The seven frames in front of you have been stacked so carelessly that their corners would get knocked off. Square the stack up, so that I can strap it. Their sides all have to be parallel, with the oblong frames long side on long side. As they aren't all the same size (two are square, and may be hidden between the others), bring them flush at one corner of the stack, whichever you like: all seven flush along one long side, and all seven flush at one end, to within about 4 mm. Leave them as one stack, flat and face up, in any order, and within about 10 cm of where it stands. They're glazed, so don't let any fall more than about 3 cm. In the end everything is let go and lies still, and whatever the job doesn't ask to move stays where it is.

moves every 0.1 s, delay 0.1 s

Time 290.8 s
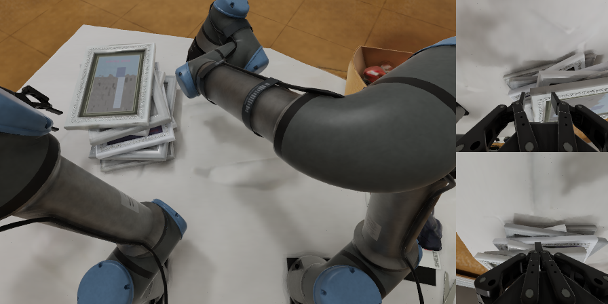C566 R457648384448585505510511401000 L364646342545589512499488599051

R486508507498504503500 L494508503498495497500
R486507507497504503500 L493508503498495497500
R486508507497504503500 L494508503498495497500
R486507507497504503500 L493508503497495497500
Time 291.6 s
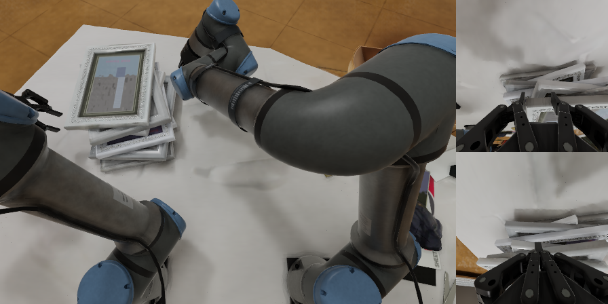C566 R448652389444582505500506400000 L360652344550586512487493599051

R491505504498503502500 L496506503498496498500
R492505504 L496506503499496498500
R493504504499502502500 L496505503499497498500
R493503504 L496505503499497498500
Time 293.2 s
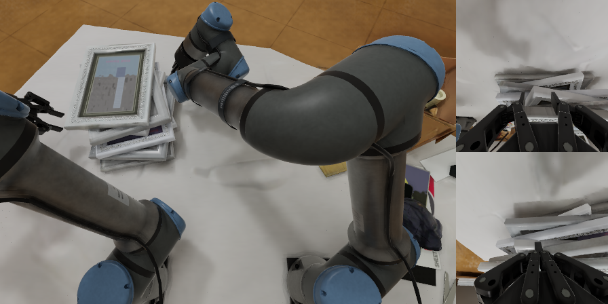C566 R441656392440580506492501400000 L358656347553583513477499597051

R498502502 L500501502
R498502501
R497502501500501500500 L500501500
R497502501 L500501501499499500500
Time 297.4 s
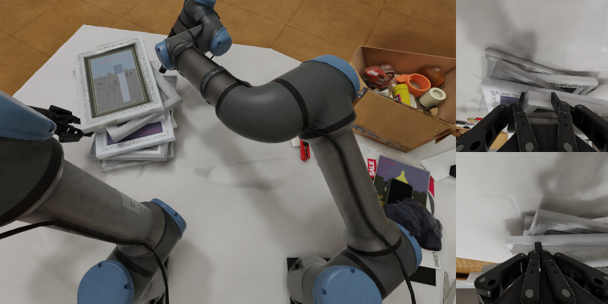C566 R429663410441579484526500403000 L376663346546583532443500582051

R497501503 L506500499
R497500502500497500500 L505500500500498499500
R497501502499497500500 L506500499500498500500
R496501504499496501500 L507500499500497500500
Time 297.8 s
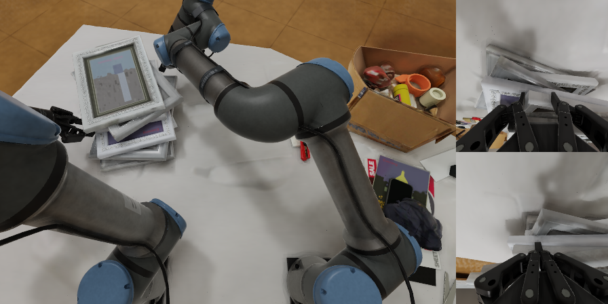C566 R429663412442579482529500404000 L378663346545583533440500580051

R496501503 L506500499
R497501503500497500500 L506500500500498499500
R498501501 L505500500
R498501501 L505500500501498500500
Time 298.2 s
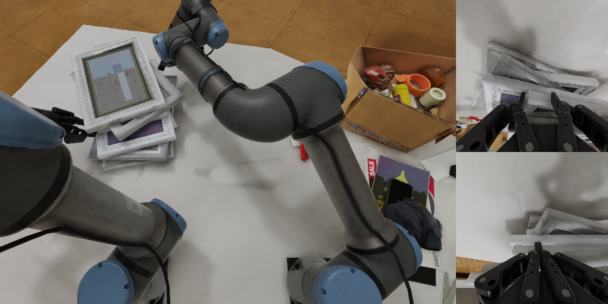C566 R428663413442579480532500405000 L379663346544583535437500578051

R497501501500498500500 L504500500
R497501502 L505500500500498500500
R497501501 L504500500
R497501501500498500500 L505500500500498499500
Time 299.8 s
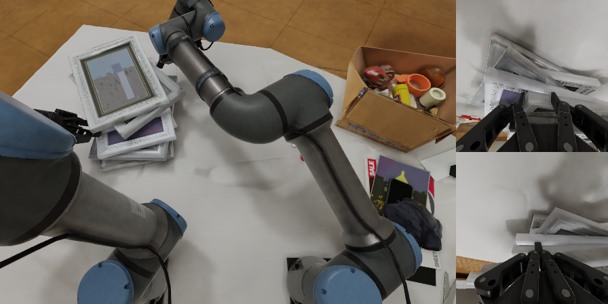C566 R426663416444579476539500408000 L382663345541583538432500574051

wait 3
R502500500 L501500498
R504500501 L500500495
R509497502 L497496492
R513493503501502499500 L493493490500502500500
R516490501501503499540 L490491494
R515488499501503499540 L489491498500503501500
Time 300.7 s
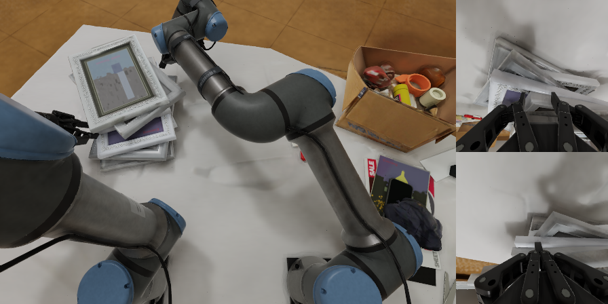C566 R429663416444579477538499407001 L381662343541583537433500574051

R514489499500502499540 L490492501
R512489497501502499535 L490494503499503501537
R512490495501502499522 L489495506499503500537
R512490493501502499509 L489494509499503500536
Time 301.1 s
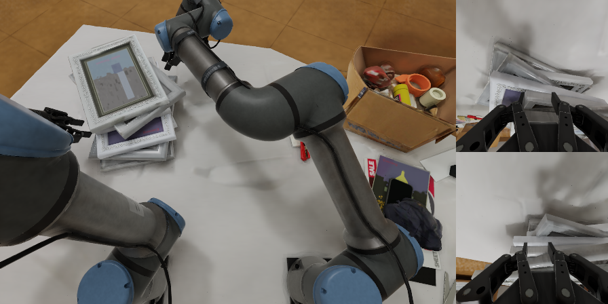C566 R433660415445580478535499406046 L377659343542584536436500576059

R512490494501502499500 L489494509500503500523
R508493497 L493496506500502501510
R507493496501502499500 L494497507
R507494495 L494497510499502500500
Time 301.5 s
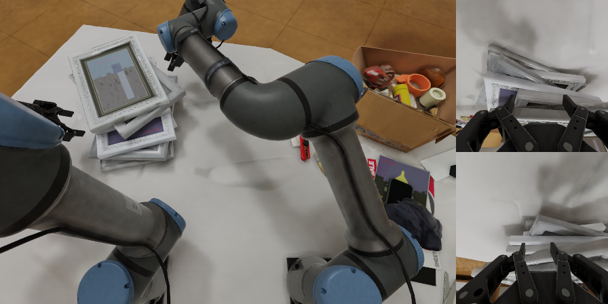C566 R437658413445581480534499406050 L373657346542584534438499578088

R508493492500502499500 L491496513499503500500
R507493493500502499500 L491497512499503500500
R507493493 L491497512500503501500
R507492493501502499500 L491497512500503501500
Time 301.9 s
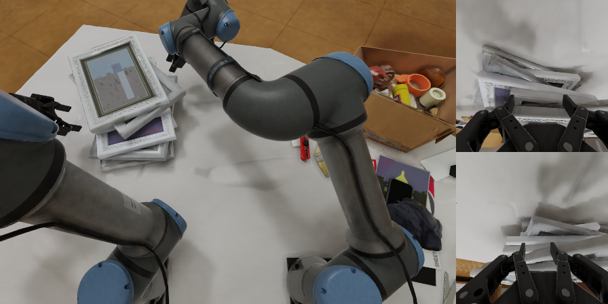C566 R439657410446582481531499405050 L370655351543584532440500580088

R507493492 L491496512500503501500
R507493491501502499500 L491497512499503500500
R506493490 L492497513499503500500
R506493489501502499500 L492498513499503500500
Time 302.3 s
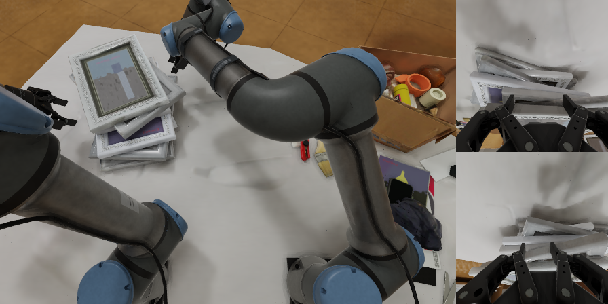C566 R442655407446583482530499404050 L366654355543585530443499582088

R506493489501502499500 L493498513500503501500
R506493489 L492498513500503501500
R506493489501502499500 L493498514
R506493489501502498500 L492498514499503500500
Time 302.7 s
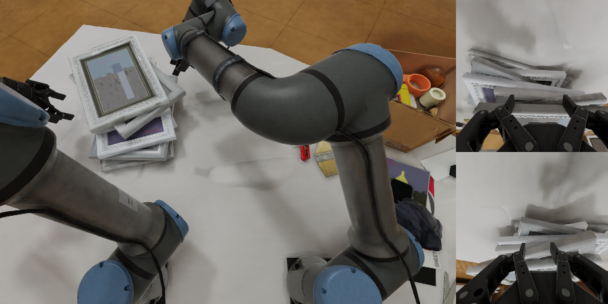C566 R444654403447583484527499404050 L363653360543586529446499584088

R504494491 L494499510
R504494492 L494499510500503501500
R504495490500502500500 L494499511500502501500
R505494488501502499500 L493498515500503501500
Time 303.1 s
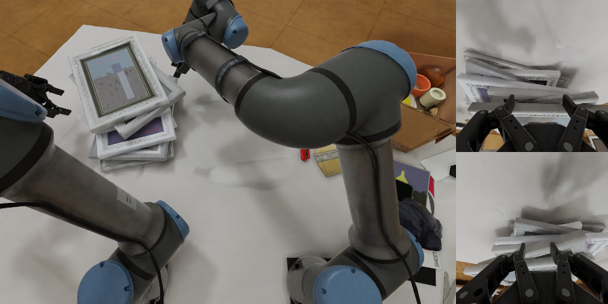C566 R446653399448584485526499403050 L361652364543586527449499586088

R504494488501502499500 L493499514499503500500
R504494488501502499500 L494499514499503500500
R505495488 L493499514499503500500
R505495487501502499500 L493499514500503501500
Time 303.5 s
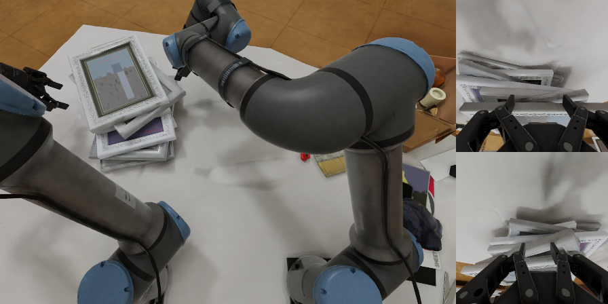C566 R448651395449585487523499403050 L358652370544586525452499588088

R504495491 L494499510
R503495490501502499500 L495499510500502500500
R503495490500502499500 L495499512499502500500
R503495487 L494500515499503500500
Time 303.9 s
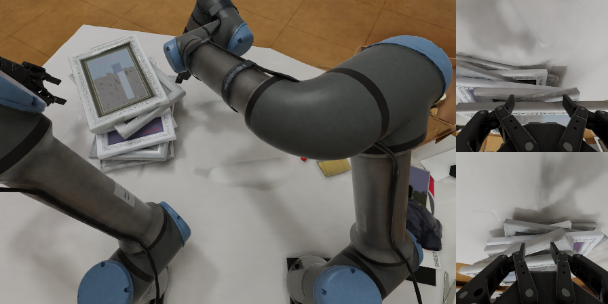C566 R449651391450586488521499402050 L356651374544587524454499589088

R503495488501502499500 L494500515499503501500
R503496487 L494500514500503501500
R503496487501502498500 L494499514500503501500
R503496487 L494500514500503500500
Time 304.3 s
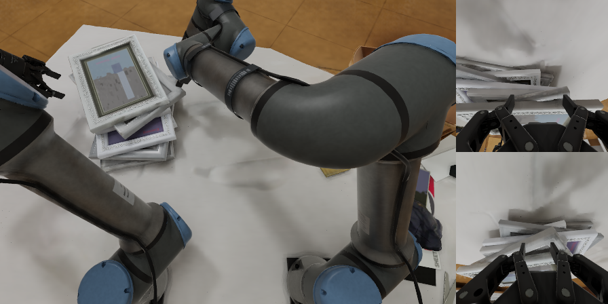C566 R450650386451586490519499402050 L353651379544587522457499590088

R502496490501502499500 L495500511
R502496491 L496501511499502500500
R501497491501502499500 L496500512499503501500
R501497490 L495500515499503501500
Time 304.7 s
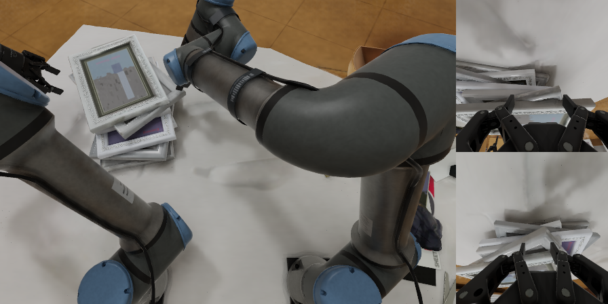C566 R451649382452587491517499401050 L351650384544588520460499592088

R501497490500502499500 L495500515500503500500
R501497490 L495500515500503500500
R501497489501502499500 L495501515500503500500
R501497489 L495501515499503501500
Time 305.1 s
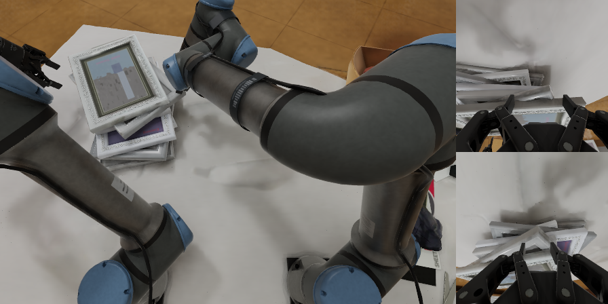C566 R451649379453588492515499401050 L349650389544588518463499593088

R501497492 L496501511
R500498494500501499500 L497501511499502501500
R499498493 L497501512500503500500
R499498492 L496502516500503500500
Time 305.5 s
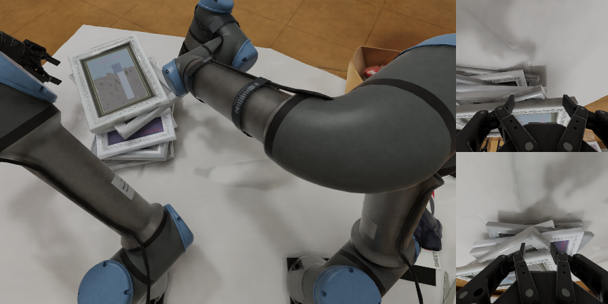C566 R452649376454588493514499401050 L347650394543589516466499594088

R499498492501501500500 L496502515500503500500
R499499492 L497502515499503501500
R499499492501502499500 L497501515499503501500
R499498495 L498501511
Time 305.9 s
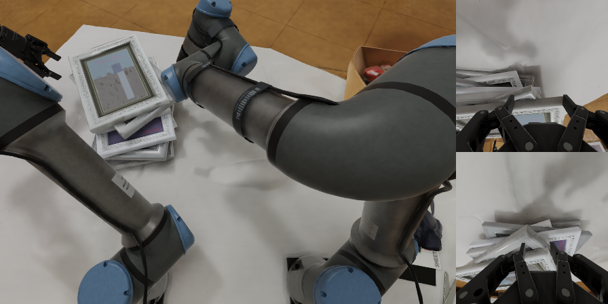C566 R451649373454589494513499401050 L346650400543589514469499595088

R498498495 L499503510500502500500
R497500494 L500504511
R496501493500501499500 L500505515499503500500
R496500494 L500504513
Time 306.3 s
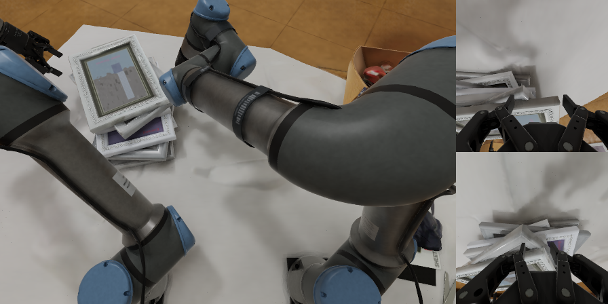C566 R450650370455589494511499401050 L345651404543589513472499596088

R493502495501502499500 L503505512499503500500
R491504495 L506507510500503501500
R488505498501502499500 L510509507500503501500
R488506500500502499500 L511509503500503501500
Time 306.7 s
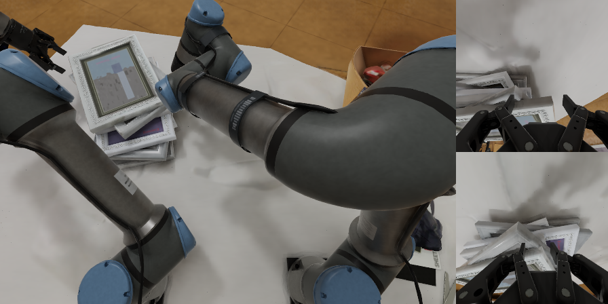C566 R448651369456590496510500400050 L346653409543590511475500597088

R489504502 L511506499
R491501502 L509500498
R495499504501499500500 L509498495500499500500
R497499505500498500500 L509498493500497500500
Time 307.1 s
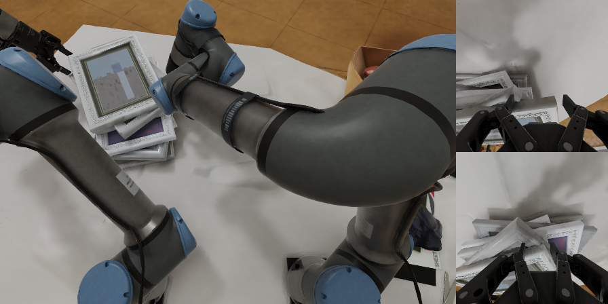C566 R444652369456590496508500400050 L349655408543590510477500597088

R502499507500497500500 L507498492500496500500
R506499507500496500500 L504498491500496500500
R509500508500495500500 L503499490500495500500
R510500508500494500500 L503499488500494500500
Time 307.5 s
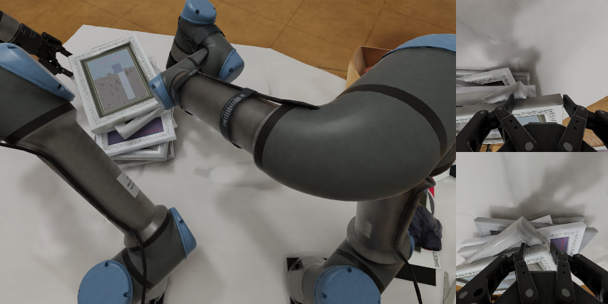C566 R445652371456590494513500401050 L352655406542590512473500596088

R511500510500494500500 L504499487500493500500
R511499510501494500500 L504498486500493500500
R508499508500496500500 L503498490500495500500
R507499507500496500500 L503499491500496500500
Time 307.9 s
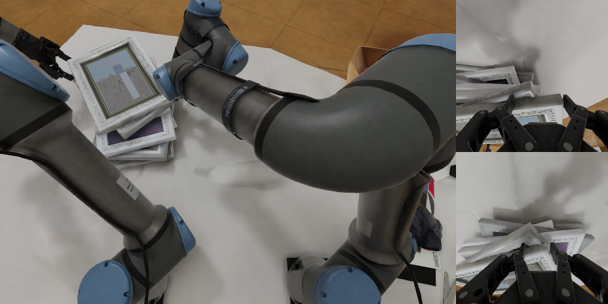C566 R448652374457590491520500402050 L353655401541590515465500594088

R507500507500496500500 L503499491500496500500
R509500508501495500500 L503499489500495499500
R506499505500497500500 L502499493500497499500
R505499505500497500500 L502499494500497500500
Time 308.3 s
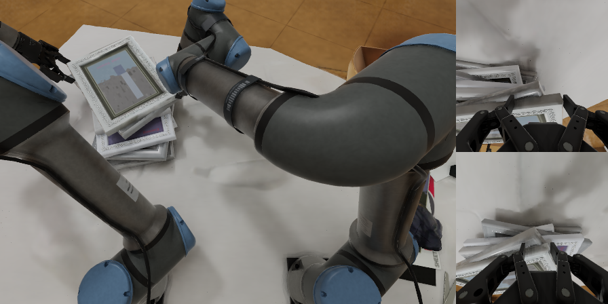C566 R450652376458590489526500403050 L354655398540590517460500592088

R505499505500497500500 L502499493500497500500
R506500506500496500500 L503499492500496500500
R505500505500497500500 L502499493500497500500
R503500504 L502499495
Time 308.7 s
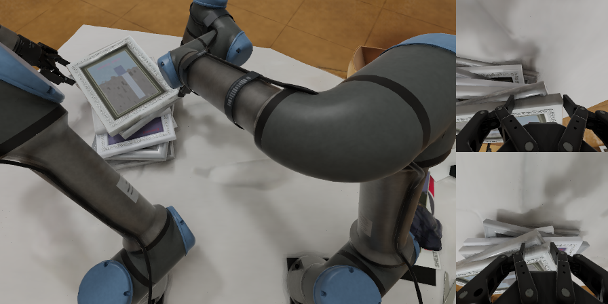C566 R452652378458590487530500405050 L355655396540590519456500590088

R503499504500499500500 L501499495500498500500
R503499504500498500500 L502500495
R504499504 L502499495500497500500
R504500504500498500500 L502499495
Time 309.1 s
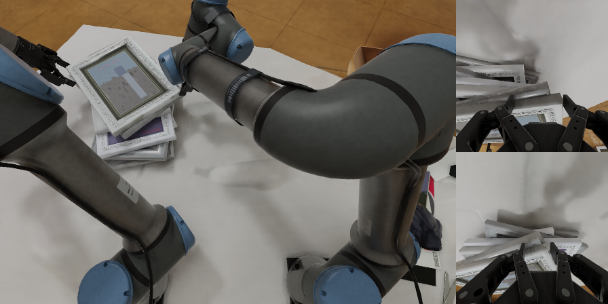C566 R453652379458590486532500405050 L355654394539590520454500589088

R504500504 L502499495500498500500
R503500503500498500500 L501500496
R502500502 L501500497500498500500
R502499503 L501499497
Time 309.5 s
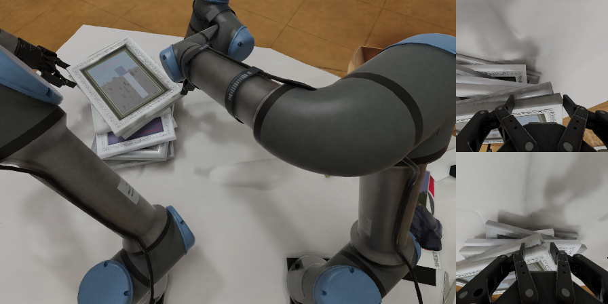C566 R454652380459590485534500406050 L356654393538590521452500588088

R503499503501499500500 L501499496
R503499503 L501499496500499499500
R502500503 L501500497
R502500503500499500500 L502500497500498500500
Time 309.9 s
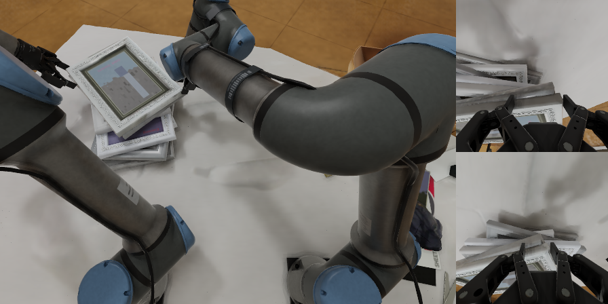C566 R454652380459590485536500407050 L356654392538590522451500587088

R502500503 L502500497
R503500503 L502499496
R502499502500499500500 L501499497500499500500
R502499503 L502499496
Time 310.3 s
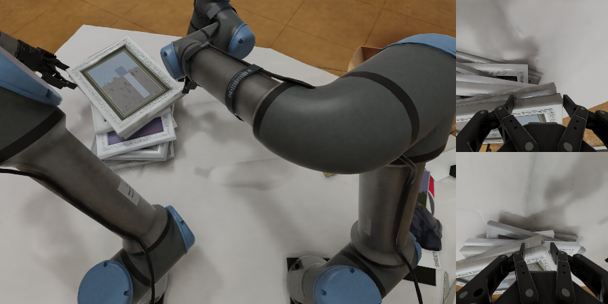C566 R455652381459590484537500407050 L356654391538590522450500586088

R502499502500498500500 L501500497500498500500
R502500503 L501500497
R502500502 L501500498
R502500502 L501499498
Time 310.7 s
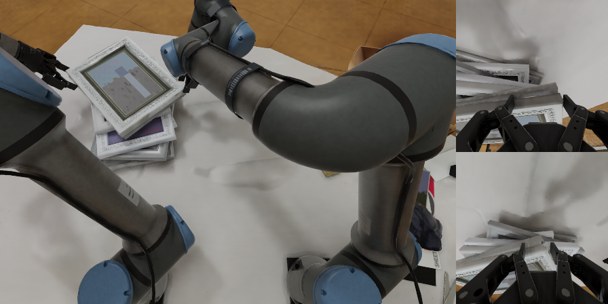C566 R455652382459590483538500408050 L357654391537590523448500585088

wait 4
R502500500 L498500500
R505500500 L495500500
R510500500500497500500 L494503500501500497500
R513500501500494501500 L494506500502500495500
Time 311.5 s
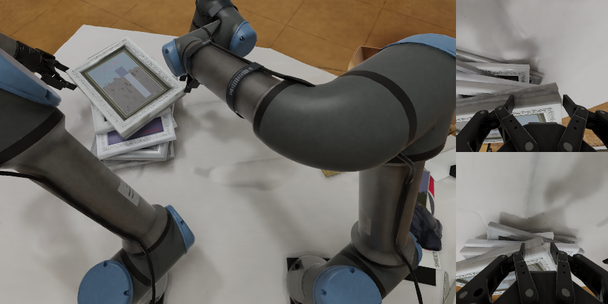C566 R457652382460590483539500408050 L356654390538590523448500585088

R512500504499492501500 L495509501504499493500
R508503507499493501500 L494510501505499493500
R502506510499492501500 L494511501505499492500
R499508512499491502500 L494511501505500492500
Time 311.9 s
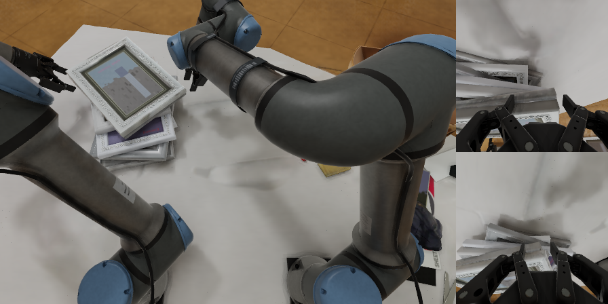C566 R461653384460589479547500412050 L354657390545585528447500585088

R497506510499493501500 L496508500503500494500
R495505508499493501500 L497506500502500496500
R492506508499493501500 L499505500501500498500
R490507510499491502500 L499505501502500497500
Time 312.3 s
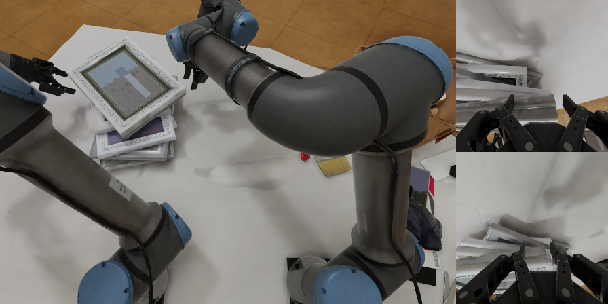C566 R459655387461588474555499417050 L353659390550581531447500585088

R492507509499492501500 L499504501
R491506507499492501500 L500505500502500497500
R489506506499492501500 L501504501502500497500
R487506505499492501500 L502505500502499497500
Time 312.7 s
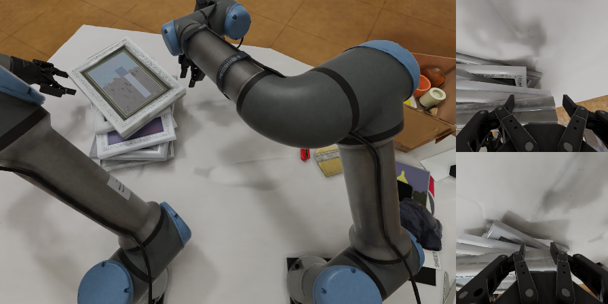C566 R456657391463588469564499423050 L353660391553578533447500585088

R487504501499492501500 L504504500502499496500
R487503497499492501500 L505503500502499496500
R490502495500495501500 L507500501502500497500
R493501495 L508502500
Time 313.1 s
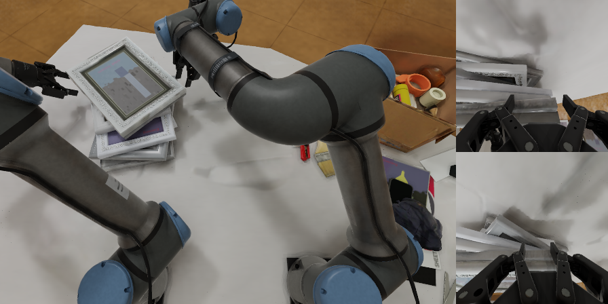C566 R452658391465587464571500429050 L355661391556575536446500584088

R496500493500501500500 L508501500500501500500
R495497490500502500500 L509499502500502500500
R496497488500503500500 L506499502500503500500
R498497488500503500500 L504499503500504500500
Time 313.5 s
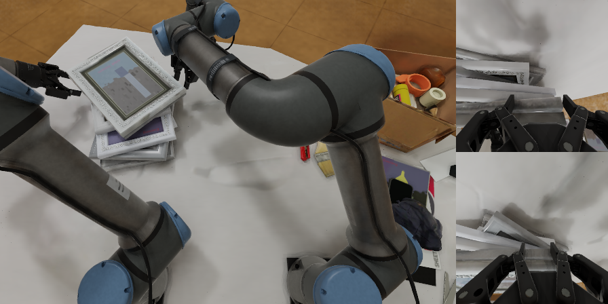C566 R451659389465587465570499429050 L357661391557574535447500585088

R499497487500504500500 L502500503500505501500
R499498486500505501500 L502502504500505500500
R498497484500505501500 L503502503500506500500
R498497483500505500500 L503502504500506500500
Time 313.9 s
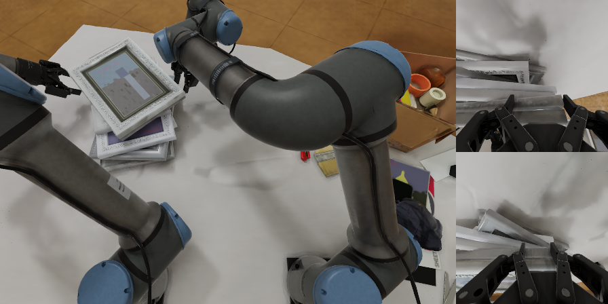C566 R451659385463587467566499425050 L358661391559574532452500588088

R498497488500503500500 L503501503500504500500
R498498489501504500500 L503502503500504500500
R498498487501504501500 L504502503500505500500
R499498488500504500500 L503502503500505500500
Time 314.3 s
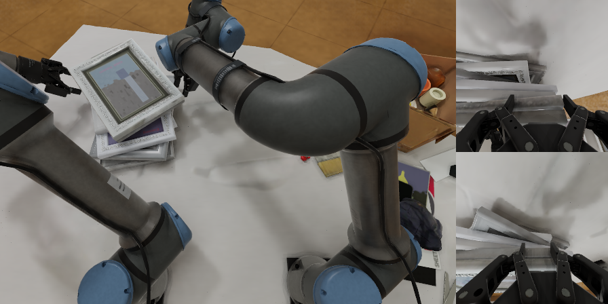C566 R451659380461587469562500421050 L359660392560574529457500590088

R498498487500504500500 L504502503499504500500
R498498486500505500500 L504501503499505500500
R498498487500504500500 L503501503500504500500
R498497488500503501500 L503502503500504499500
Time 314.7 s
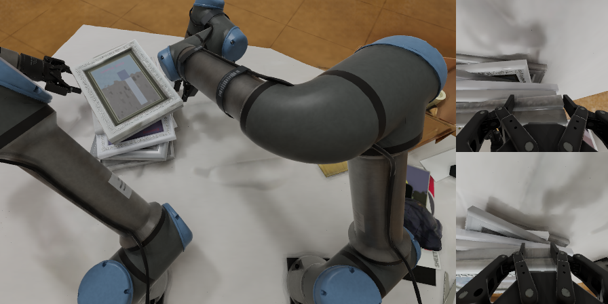C566 R451659376460587472557500418050 L360660393562575525463500593088

R498498487500504501500 L504502503500505499500
R497498488500504500500 L504502502500504500500
R497498488500504500500 L504502502500505500500
R497498486500504500500 L504502502500505500500
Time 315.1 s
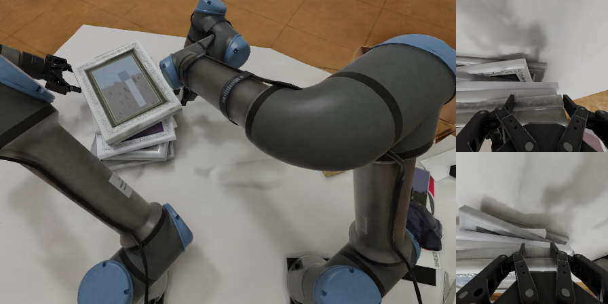C566 R451659372458587473553499415050 L360660394563574522467500595088

R498498487500504501500 L504501503500505500500
R497498488500504500500 L504502503500504500500
R497498488500504500500 L505502503499504500500
R497498487500503500500 L505502502499504500500
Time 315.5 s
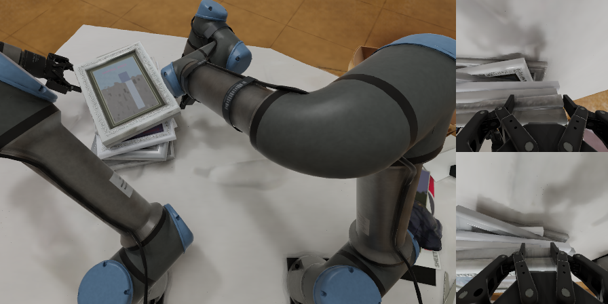C566 R450659368457587476548499412050 L361660395564574519472500596088

R497498489500503501500 L505502502500504500500
R497498489501504501500 L504502502500504500500
R497498487500504500500 L504502503500505500500
R498498491 L503502502500503500500
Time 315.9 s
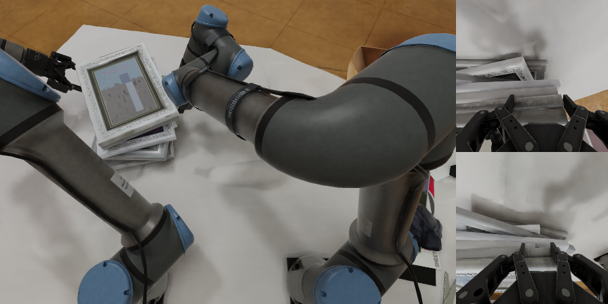C566 R450659364455587478544500410050 L363660395565575515477500597088

R498498492500502500500 L503502501500503499500
R498499492 L504502501
R497498491501503500500 L504502501500503500500
R497498492500503500500 L504502502500503500500
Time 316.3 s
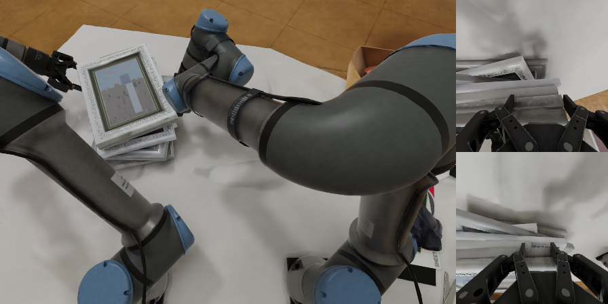C566 R450659362455587480541500409050 L363660396566574513480500598088

R498498494 L503502502
R498499494 L503502501499502500500
R498498494500501501500 L503502501500502500500
R498498493 L503501501
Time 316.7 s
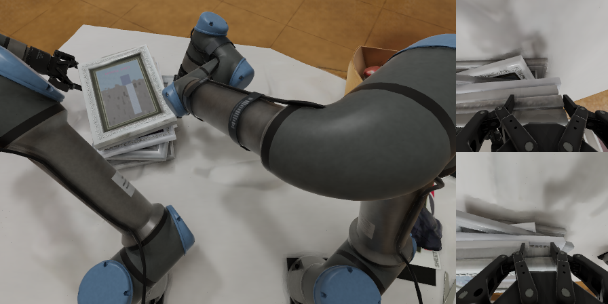C566 R449659360454587481538500408050 L364660396566574511483500599088

R498498494500502500500 L503501501500502500500
R498498494 L503501502
R498498495 L502502501499502500500
R498498496501501501500 L502502501
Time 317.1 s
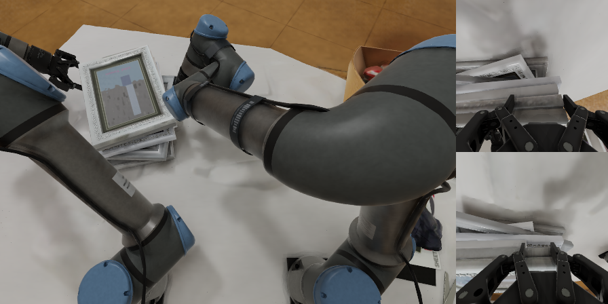C566 R449658358454587481536499407050 L365660396566575510485500599088

R498499496 L502502501500502500500
R498499496 L502502501
R498499495500501500500 L502502501
R498498495 L502502501500502499500
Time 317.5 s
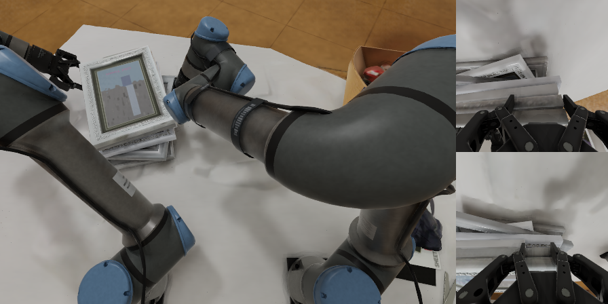C566 R449659357453587483535500406050 L365660396566575509486500599088

R498498495 L502501501
R498498496 L502501501
R498498496500501500500
R498498496 L501500500500501500500
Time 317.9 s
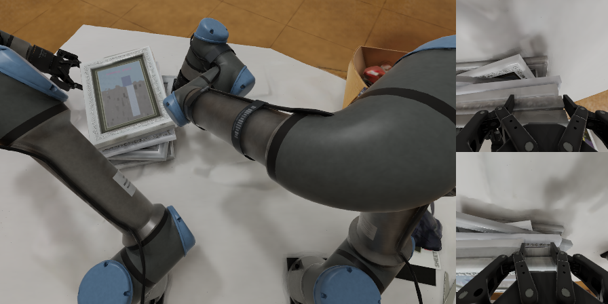C566 R449658356453587483534500406050 L366661397567574508488500599088

R498498496 L502499500
R498499496500501501500 L502499500500502500500
R498499496
R498498497
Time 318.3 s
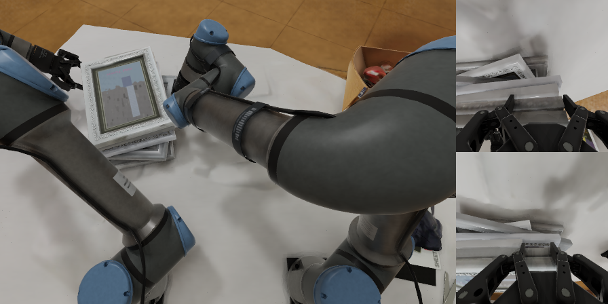C566 R449659355453587484533500405050 L366661397567574507489500599088

R498498498
R498498498
R498498498
R499498499
